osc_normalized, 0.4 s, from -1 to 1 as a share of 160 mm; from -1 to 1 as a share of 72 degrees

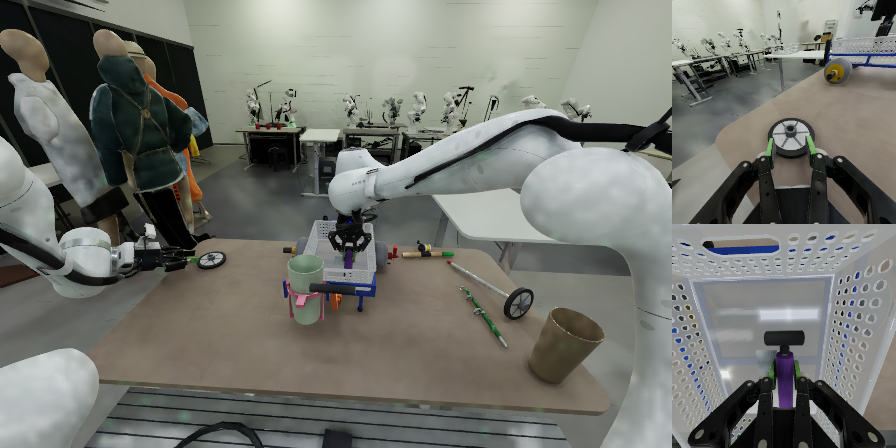R 563 -37 96, 0 -1 -100, -2 -100 1, 26. L 596 514 45, 63 -71 -31, -75 -66 0, 50. Camera -102 -27 571, 88 4 -47, 6 -100 1

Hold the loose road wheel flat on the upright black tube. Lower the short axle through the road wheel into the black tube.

[0.001, 0.001, 0.002, 0.001, -0.003, -0.001, -0.15, 0.000, 0.000, 0.000, 0.000, 0.000, 0.000, -0.19]
